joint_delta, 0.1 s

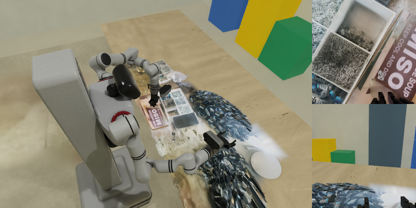R joints 8 113 -59 -87 -108 -48 124, 522 -332 175, 93 25 -25, 26 -97 1, 63. L joints -52 -90 123 100 114 98 -183, 277 149 44, 0 0 -100, -91 -42 0, 11. Camera -59 -686 1105, 25 60 -76, 92 -39 0

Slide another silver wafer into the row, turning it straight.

L458464491441511503445499
